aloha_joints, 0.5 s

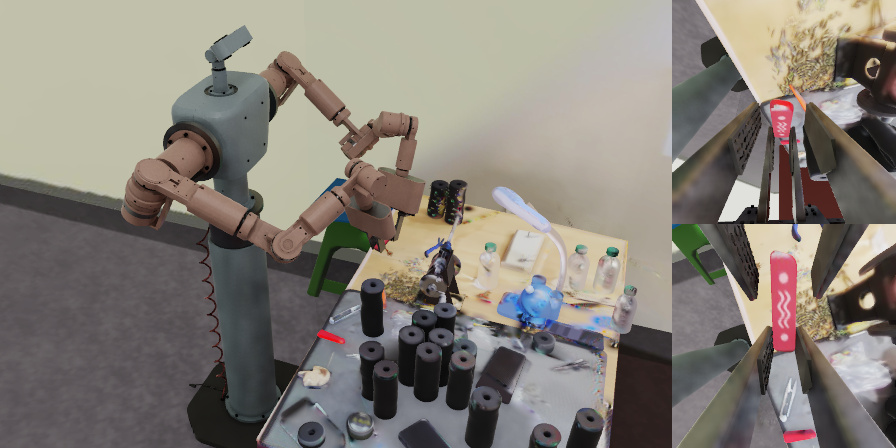R joints -27 97 41 -71 49 96 -13, 457 20 159, 13 32 -94, 94 -34 1, 19. L joints -144 -100 138 -76 -51 104 -135, 474 68 174, -8 -31 -95, 95 -32 3, 41. Camera 869 -1475 1293, -28 78 -56, 94 34 0
[-2.514, -1.751, 2.413, -1.332, -0.883, 1.819, -2.348, 0.50, -0.479, 1.687, 0.710, -1.234, 0.863, 1.672, -0.225, 0.24]

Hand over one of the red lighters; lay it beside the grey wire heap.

[-2.527, -1.732, 2.463, -1.327, -0.924, 1.775, -2.359, 0.00, -0.480, 1.686, 0.710, -1.234, 0.863, 1.671, -0.225, 0.00]
